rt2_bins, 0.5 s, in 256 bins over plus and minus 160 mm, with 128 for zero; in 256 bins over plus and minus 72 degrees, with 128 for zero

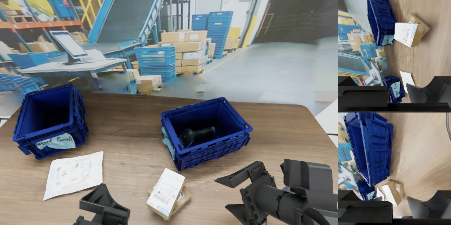R 248 -154 143, 56 33 -76, -66 -37 -65, 74. L 221 160 180, 85 -14 -50, -48 16 -86, 74. Camera 100 -10 607, 70 1 -71, 1 -100 -1

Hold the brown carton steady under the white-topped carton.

1 128 128 128 128 128 128 1 128 128 128 128 128 128 0
